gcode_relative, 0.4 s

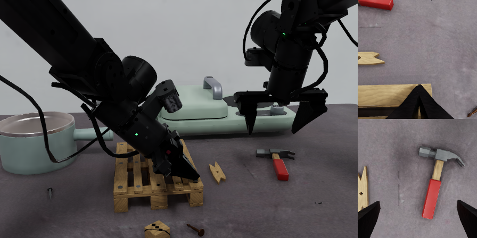R 375 -206 94, 35 1 -94, -1 -100 -1, 87. L 285 -33 53, 1 -72 -70, -100 0 -1, 0. Camera -227 59 315, 94 -13 -30, -13 -99 0

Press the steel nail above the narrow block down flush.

T1 G91 G1 X0.0 Y0.0 Z0.0 A0.0 B0.0 C0.0 S87.7
T2 G91 G1 X-1.1 Y5.8 Z-11.6 A-0.6 B-0.1 C-0.2 S0.0
